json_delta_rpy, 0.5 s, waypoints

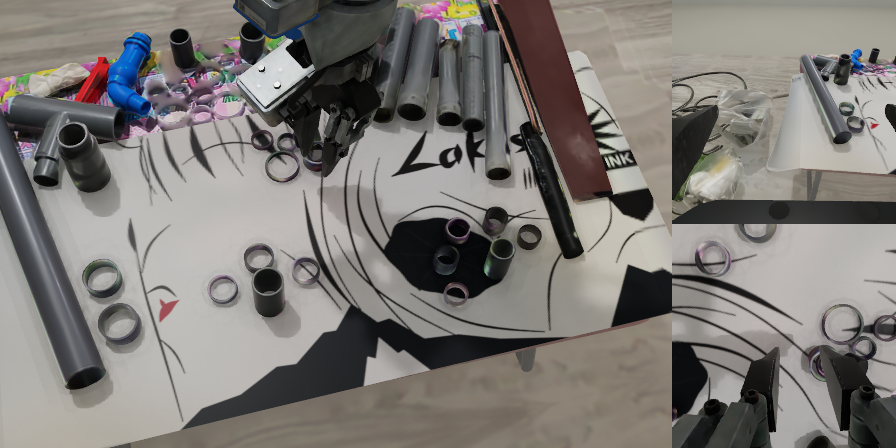R 581 -76 50, -2 16 -99, 99 12 0, 28. L 415 320 217, 91 -28 -30, -29 -96 2, 101. Camera 221 154 705, 39 -27 -88, -57 -82 0

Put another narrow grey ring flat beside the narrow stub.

{"right": {"position": {"x": 72.2, "y": 8.2, "z": 1.5}, "rotation": {"roll": 1.8, "pitch": 0.1, "yaw": -6.9}}}
